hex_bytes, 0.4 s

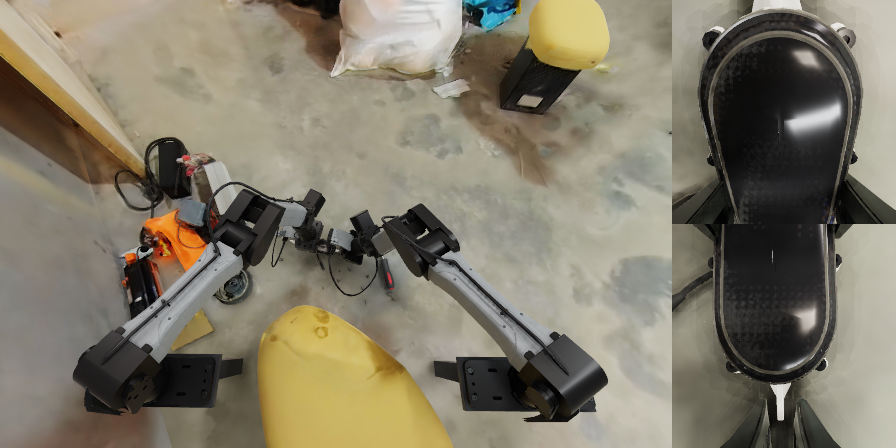R 14 983 313, -55 83 11, 23 1 97, 15. L -78 966 333, 16 99 -4, 23 0 97, 51. Camera 997, 0 92 39, 100 0 0

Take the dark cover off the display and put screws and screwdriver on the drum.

8047F080080C815805E7B82681663A7F680B8098B0
